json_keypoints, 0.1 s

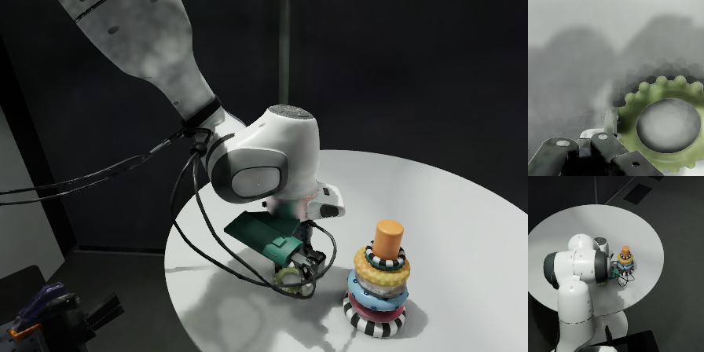R 543 -181 10, 0 0 -100, -2 100 0, 67. Camera 193 -489 500, 60 64 -48, 72 -69 -3
{"arm": {"points": [543.3, -181.5, 130.3, 544.3, -224.7, 10.2, 542.6, -137.7, 10.4]}}

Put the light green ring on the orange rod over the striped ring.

{"arm": {"points": [543.9, -181.7, 129.2, 544.8, -212.5, 9.2, 543.6, -150.3, 9.3]}}
